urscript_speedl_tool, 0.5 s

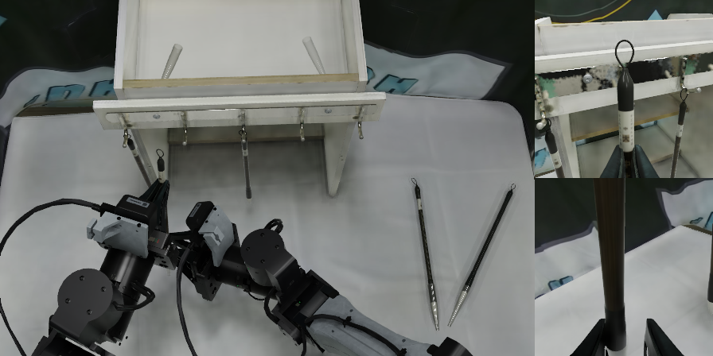R -144 876 263, -91 21 35, 40 27 88, 25. L -139 727 294, 30 2 95, 95 0 -30, 7. Camera 1058, 0 92 39, 100 0 0

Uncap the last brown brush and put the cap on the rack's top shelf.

speedl(in_tool([0.000, -0.001, 0.001, 0.00, -0.01, 0.00]), a=5) # right
rq_move(205) # right
speedl(in_tool([0.000, 0.000, 0.000, 0.00, 0.00, 0.00]), a=5) # left
rq_move(255) # left
